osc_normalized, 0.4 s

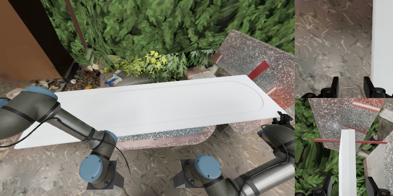R 372 -1028 99, 97 -21 -7, -7 2 -100, 56. L 320 965 117, 0 0 -100, 10 -99 0, 41. Camera -129 8 911, 65 0 -76, -1 -100 -1

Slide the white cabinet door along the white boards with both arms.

[-0.279, 0.063, 0.017, -0.005, 0.009, -0.001, -0.41, -0.062, -0.004, 0.407, -0.008, 0.004, 0.002, -0.44]
